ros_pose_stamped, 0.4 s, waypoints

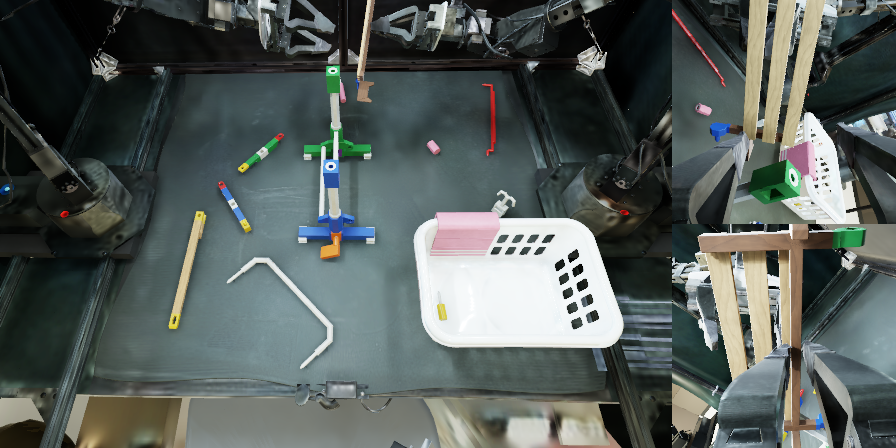R 251 -58 232, 14 99 5, 64 -6 -77, 7. L 205 27 245, -7 -98 -18, -50 -12 86, 59. Camera -399 -5 674, 50 2 -87, 1 -100 -2
right_pose: {position: {x: 0.2514, y: -0.0579, z: 0.2317}, orientation: {x: -0.664, y: -0.189, z: -0.295, w: 0.661}}
right_gripper: {position: 0.0067}
left_pose: {position: {x: 0.2048, y: 0.0269, z: 0.2449}, orientation: {x: 0.735, y: -0.220, z: 0.141, w: 0.626}}
left_gripper: {position: 0.0592}

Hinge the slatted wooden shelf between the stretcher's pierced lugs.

right_pose: {position: {x: 0.2454, y: -0.0560, z: 0.2297}, orientation: {x: -0.625, y: -0.145, z: -0.226, w: 0.733}}
right_gripper: {position: 0.0000}
left_pose: {position: {x: 0.2053, y: 0.0276, z: 0.2453}, orientation: {x: 0.734, y: -0.222, z: 0.142, w: 0.626}}
